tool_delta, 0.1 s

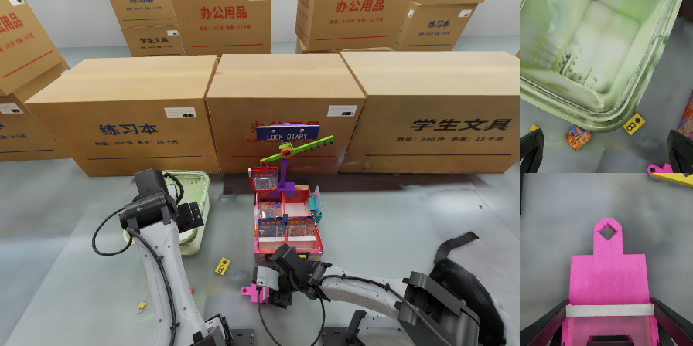R 4 783 204, -61 79 1, 5 3 100, 64. L -246 549 316, -17 89 41, 92 0 39, 98. Camera 822, -2 73 68, 100 2 0

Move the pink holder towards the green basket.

R505505503497504497489 L500500500500500500501
